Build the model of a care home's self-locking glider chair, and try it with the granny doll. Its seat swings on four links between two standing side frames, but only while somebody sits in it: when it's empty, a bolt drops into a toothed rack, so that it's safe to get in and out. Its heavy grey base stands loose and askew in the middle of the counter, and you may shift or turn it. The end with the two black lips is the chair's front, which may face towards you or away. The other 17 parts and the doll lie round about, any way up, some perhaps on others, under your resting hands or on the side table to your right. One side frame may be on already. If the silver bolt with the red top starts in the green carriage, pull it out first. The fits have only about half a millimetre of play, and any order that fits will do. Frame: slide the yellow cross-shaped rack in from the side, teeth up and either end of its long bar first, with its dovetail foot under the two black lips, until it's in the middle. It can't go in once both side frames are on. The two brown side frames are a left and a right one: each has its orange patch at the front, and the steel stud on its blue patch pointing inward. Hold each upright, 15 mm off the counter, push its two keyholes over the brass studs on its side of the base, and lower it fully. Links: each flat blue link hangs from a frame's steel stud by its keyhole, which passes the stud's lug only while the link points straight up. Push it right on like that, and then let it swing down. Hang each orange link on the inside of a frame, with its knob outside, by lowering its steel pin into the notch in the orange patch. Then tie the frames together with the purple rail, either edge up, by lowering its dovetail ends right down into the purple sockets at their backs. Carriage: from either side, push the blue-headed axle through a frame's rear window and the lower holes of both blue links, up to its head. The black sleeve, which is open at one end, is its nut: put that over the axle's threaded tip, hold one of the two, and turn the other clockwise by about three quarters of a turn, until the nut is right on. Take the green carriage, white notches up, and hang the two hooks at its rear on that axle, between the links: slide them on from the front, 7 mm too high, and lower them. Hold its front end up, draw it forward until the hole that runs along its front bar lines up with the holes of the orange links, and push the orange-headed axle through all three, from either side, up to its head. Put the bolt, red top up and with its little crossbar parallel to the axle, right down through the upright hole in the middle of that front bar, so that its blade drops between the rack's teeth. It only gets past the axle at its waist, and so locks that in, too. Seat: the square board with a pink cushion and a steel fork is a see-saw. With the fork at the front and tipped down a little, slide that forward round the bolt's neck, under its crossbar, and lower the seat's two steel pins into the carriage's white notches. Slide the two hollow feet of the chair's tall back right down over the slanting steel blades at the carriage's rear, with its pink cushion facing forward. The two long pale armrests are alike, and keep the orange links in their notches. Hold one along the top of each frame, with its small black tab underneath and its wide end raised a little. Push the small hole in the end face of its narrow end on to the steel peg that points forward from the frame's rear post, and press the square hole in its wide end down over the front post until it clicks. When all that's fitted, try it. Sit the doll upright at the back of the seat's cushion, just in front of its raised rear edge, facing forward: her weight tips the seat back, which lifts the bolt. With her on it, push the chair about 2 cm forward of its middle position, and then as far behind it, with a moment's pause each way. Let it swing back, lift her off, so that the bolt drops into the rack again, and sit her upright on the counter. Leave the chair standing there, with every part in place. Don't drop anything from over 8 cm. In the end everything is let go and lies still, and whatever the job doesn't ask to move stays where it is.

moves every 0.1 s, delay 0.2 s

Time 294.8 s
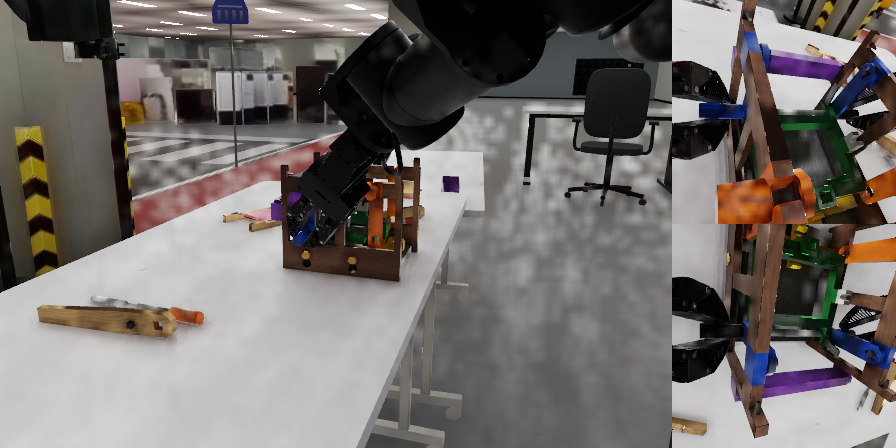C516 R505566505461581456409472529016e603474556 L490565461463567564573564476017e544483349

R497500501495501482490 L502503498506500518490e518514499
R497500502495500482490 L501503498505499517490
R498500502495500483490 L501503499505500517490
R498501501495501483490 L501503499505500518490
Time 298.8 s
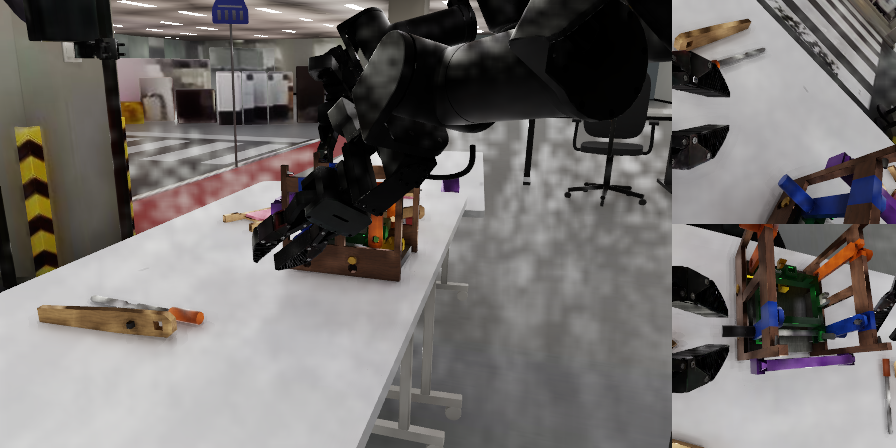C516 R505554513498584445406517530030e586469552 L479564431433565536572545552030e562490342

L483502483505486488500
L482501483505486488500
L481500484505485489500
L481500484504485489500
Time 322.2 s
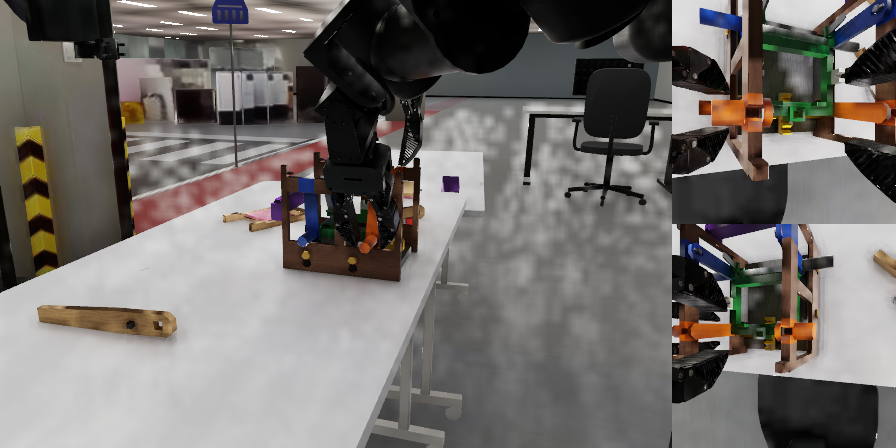C516 R525539473492597475595499468040e569451547 L517565452515587546595500468036e542484351

R530488490493502490500 L496480492
R532488490493503489500 L495476489
R527489491494502490500e505493506 L494477489
R526490491493502490500e505491506 L497487495
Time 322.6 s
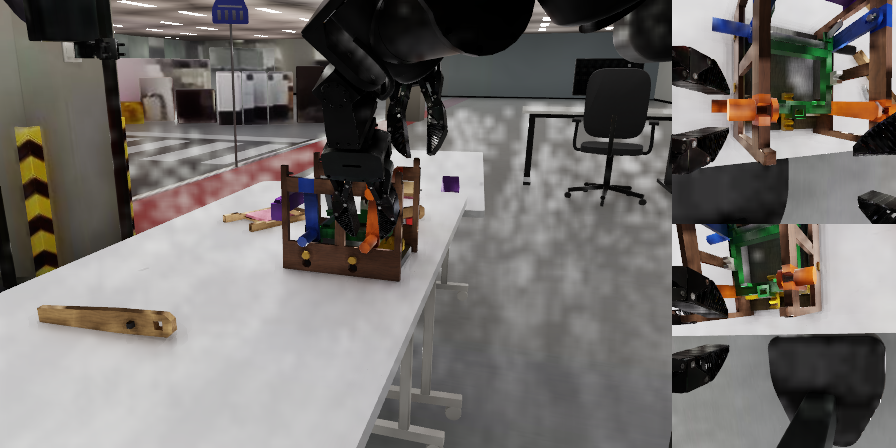C516 R538534469507594466592481467030e572450550 L516559449516587546595499468036e542481348

R528489491493503489500 L499496499
R524492492494503490500
R523490490494503490500
R528486488492503487500
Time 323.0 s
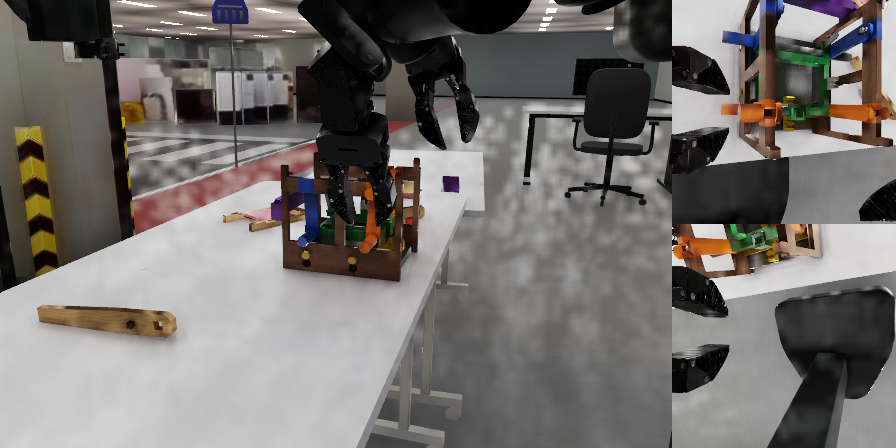C516 R550529465520588456587463466029e575449553 L515555447515587546595500469036e542478345

R519490491494503491500
R518489490493504491500
R523484487491505487500
R516488491494503491500e504498503
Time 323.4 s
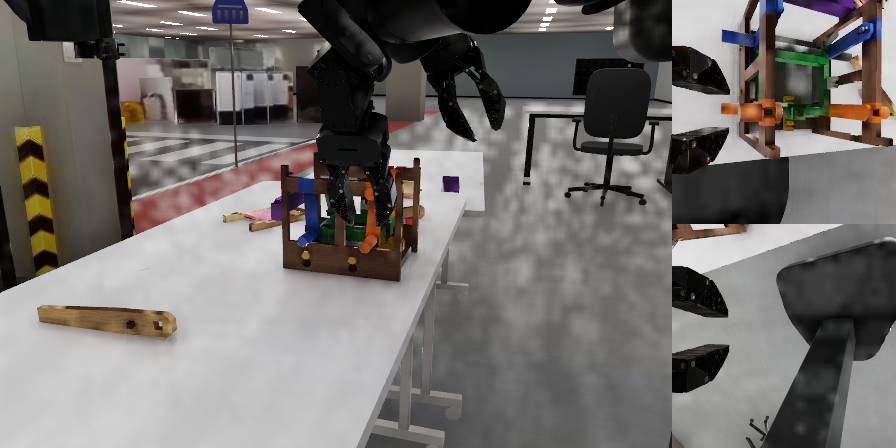C516 R561524461532579447578447468029e577450554 L515555447515587546595500468036e542478345

R514487490494504491500e504499503
R521481487492505487500
R513489492495503491500
R511488492494504491500
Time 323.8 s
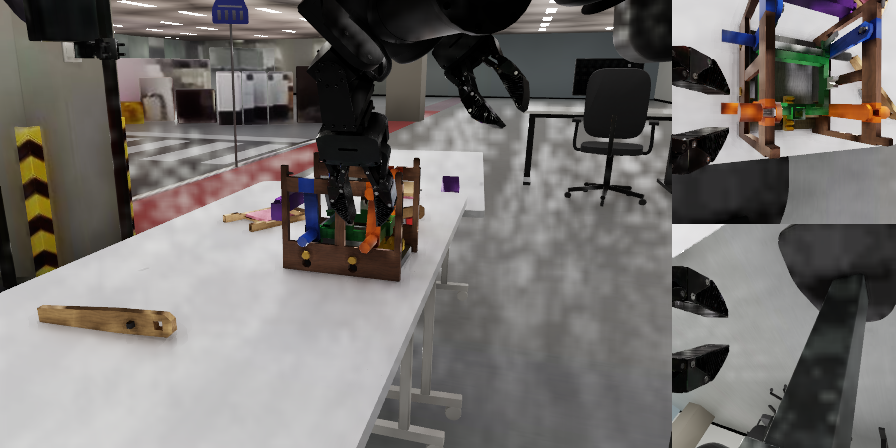C516 R569517456541567437567432470029e580451556 L515555447515587546595500468036e542478345

R516480487491506487500
R516477486490507485500
R513477487491507484500
R511478488491507484500
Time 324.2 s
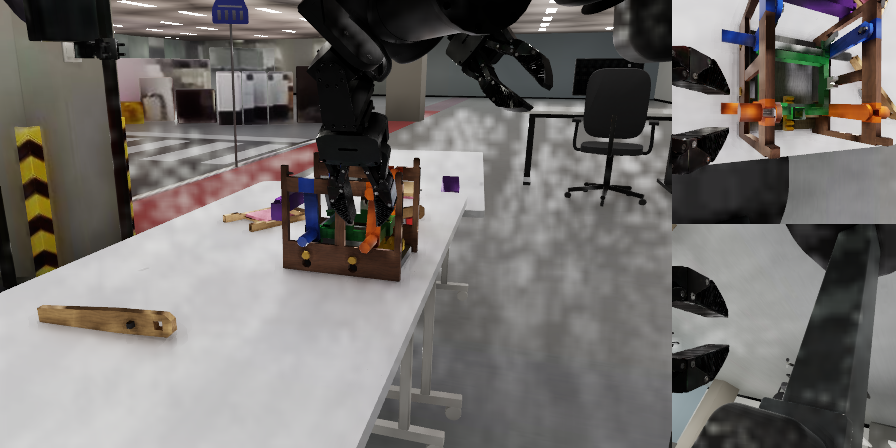C516 R576509452546552428552418475029e583452557 L515555447515587546595500468036e542478345

R508478488491507485500
R506478489491507485500
R503478489491508484500
R500479490492508484500
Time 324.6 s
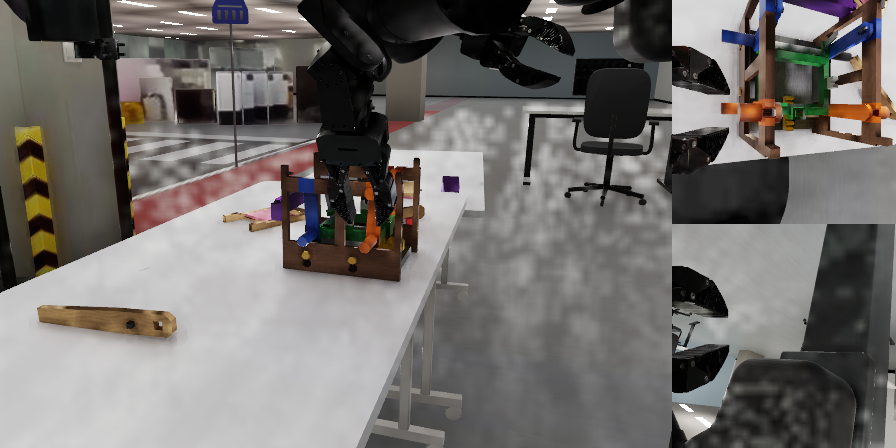C516 R581499446548530418530406483029e587455559 L515555447515587546595500468036e542478345

R498480492492508484500
R495481493492508484500e512512501
R493482494492509484500e512513501
R489483496493509485500
